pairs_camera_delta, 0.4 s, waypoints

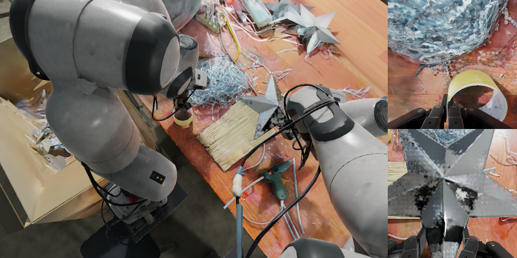R 319 -12 868, -22 4 98, 81 -55 20, 53. L -68 -86 1017, -13 44 89, 66 71 -26, 6. Camera 966, 0 -34 -94

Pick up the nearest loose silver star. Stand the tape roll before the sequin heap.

R: rotation rx=-0.1 ry=+0.1 rz=+0.0 grip=-40 | L: position x=-1 y=+2 z=+6 grip=+27
